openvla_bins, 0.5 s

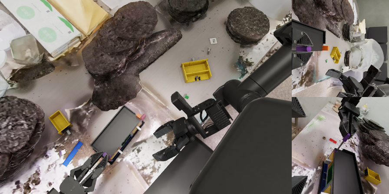R 17 173 746, -80 51 32, 6 -46 88, 108. L -141 198 721, 59 -64 49, 79 57 -20, 14. Camera 946, 0 -31 -95

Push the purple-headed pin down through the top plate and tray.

128 128 128 128 128 128 255 128 130 133 128 128 128 17
